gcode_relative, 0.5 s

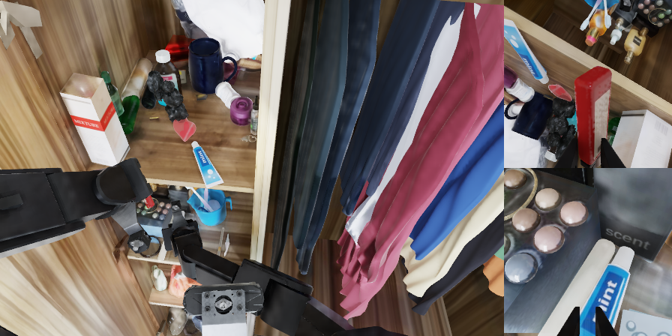R 531 156 39, 74 30 -61, 31 -95 -9, 10. L 348 155 482, 72 -17 -67, -16 90 -40, 15. Camera -70 -10 983, 66 -6 -75, -6 -100 3

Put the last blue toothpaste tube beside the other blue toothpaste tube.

T1 G91 G1 X0.0 Y0.0 Z0.0 A0.0 B0.0 C0.0 S10.2
T2 G91 G1 X0.6 Y0.1 Z0.1 A0.0 B0.0 C0.0 S0.0
